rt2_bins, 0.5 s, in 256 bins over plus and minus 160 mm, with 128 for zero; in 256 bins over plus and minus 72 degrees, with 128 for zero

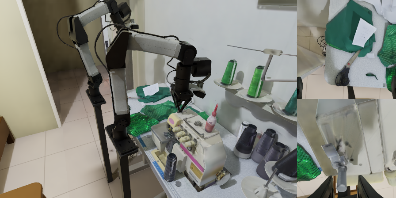R 248 -313 243, 0 1 -100, -30 -95 -1, 29. L 278 269 396, 45 -1 -89, 2 -100 2, 98. Camera -180 -806 659, 42 75 -51, 87 -49 0

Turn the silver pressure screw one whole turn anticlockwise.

0 128 129 128 128 130 22 178 128 128 128 128 128 128 0
